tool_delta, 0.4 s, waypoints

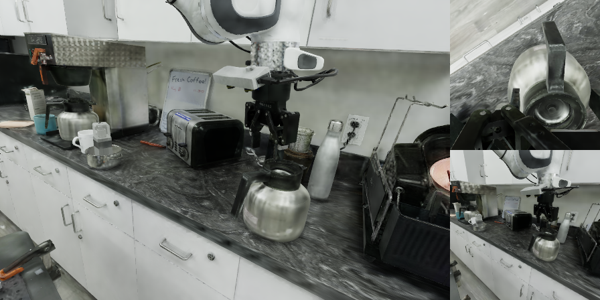R 105 164 454, 8 100 2, -47 2 88, 77. Camera 379, 3 35 94, 100 -9 0

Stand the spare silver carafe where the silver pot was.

R490507503498499496501
